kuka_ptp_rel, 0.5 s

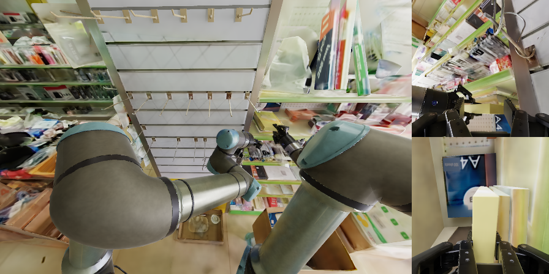R joints 52 -62 98 -38 41 97, 755 -429 69, 98 20 2, 0 9 -100, 29. L joints 37 -61 97 -184 -85 -3, 609 -263 97, 58 -60 -55, 72 70 0, 60. Camera 72 -15 594, 75 2 -67, 2 -100 -1

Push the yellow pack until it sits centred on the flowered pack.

R: PTP_REL {A1 -0.33, A2 -0.38, A3 0.50, A4 0.67, A5 -0.27, A6 -0.30}
R: GRIP(43.1)
L: GRIP(59.8)
